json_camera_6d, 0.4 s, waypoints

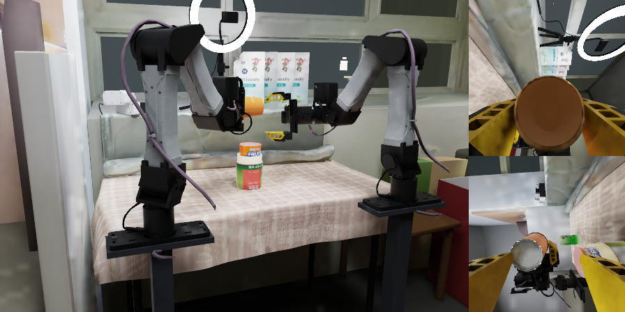R 106 -122 1199, -100 2 10, 4 98 17, 93. L 3 -145 1157, 12 -23 96, 0 -97 -24, 72. Camera 353, 0 -98 -22
{"right": {"position": [0.106, -0.122, 1.199], "rotation": [0.090, -0.173, 0.981, 0.036, 0.985, 0.171], "gripper": 0.093}, "left": {"position": [0.003, -0.145, 1.157], "rotation": [-0.993, -0.026, 0.119, -0.003, -0.972, -0.236], "gripper": 0.072}}

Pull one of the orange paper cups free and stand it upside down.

{"right": {"position": [0.104, -0.134, 1.198], "rotation": [0.090, -0.200, 0.976, 0.013, 0.980, 0.200], "gripper": 0.094}, "left": {"position": [-0.007, -0.125, 1.157], "rotation": [-0.996, -0.033, 0.081, 0.017, -0.981, -0.194], "gripper": 0.070}}
